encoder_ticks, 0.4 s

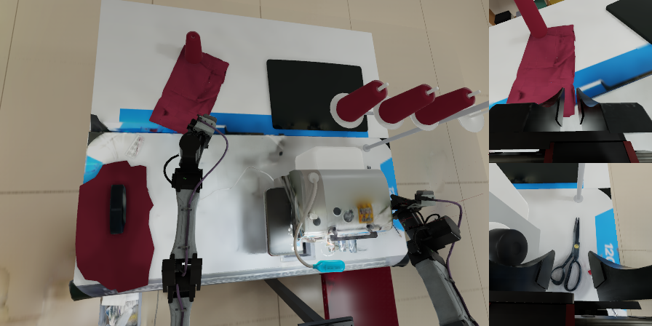R joints -37 114 73 8 -32 -18, 465 -496 93, 88 0 -47, -1 -100 -2, 69. L joints -3 166 146 5 14 11, 745 178 55, 92 -28 -27, -32 -94 -11, 24. Camera 447 202 852, 19 -20 -96, -4 -98 20
1632,3349,2875,2141,1684,1840,69,2017,3937,3704,2099,2204,2169,24

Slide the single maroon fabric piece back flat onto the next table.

1632,3349,2875,2141,1684,1840,70,2007,3775,3478,2124,2187,2172,51
